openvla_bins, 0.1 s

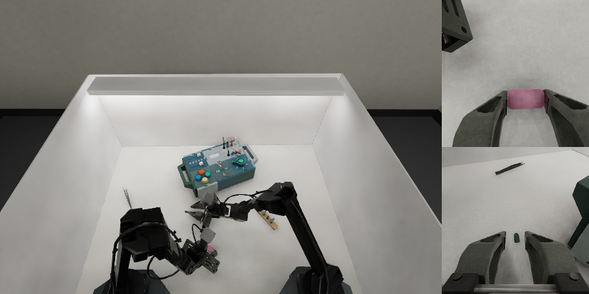R -126 281 1002, -88 9 47, 28 -70 65, 23. L -45 409 898, 33 18 92, 83 41 -38, 36. Camera 975, 1 -67 -74

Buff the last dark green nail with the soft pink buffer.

128 128 128 128 128 128 87 119 121 133 130 134 131 1
